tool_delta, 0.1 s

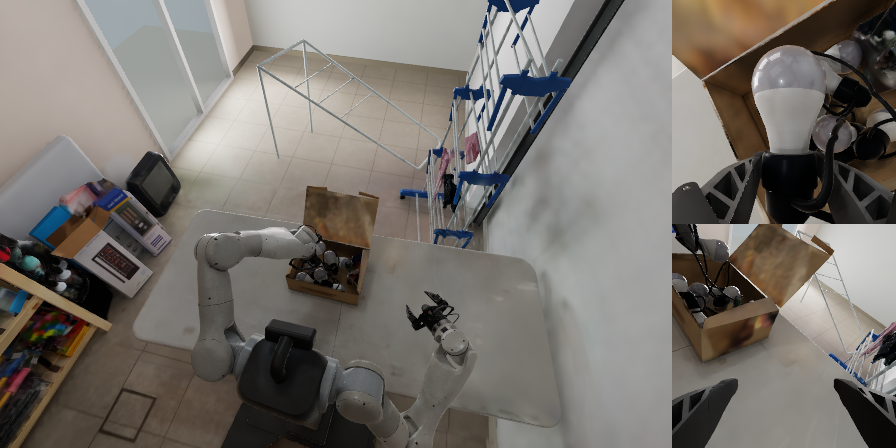R 303 1143 451, -30 50 81, 79 -34 50, 82. L -118 1205 675, 4 96 29, 73 17 -67, 40. Camera 1412, 0 82 58, 100 0 0

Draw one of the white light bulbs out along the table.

R536503498505504482500 L519495458503508496460
